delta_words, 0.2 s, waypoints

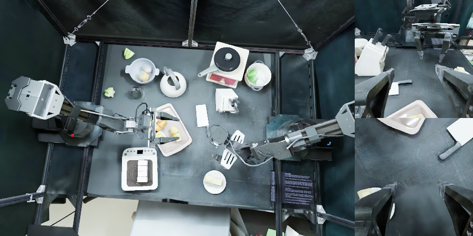R 168 953 68, -45 89 11, 49 14 86, 58. L 1 869 139, 100 7 -3, -3 -9 -100, 62. Camera 1057, 0 98 20, 100 0 0

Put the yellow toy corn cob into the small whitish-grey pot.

R left 68 up 14 away 33 tipnear 3 cw 16 tipright 9 close 1 L left 70 up 21 away 7 tipnear 2 cw 2
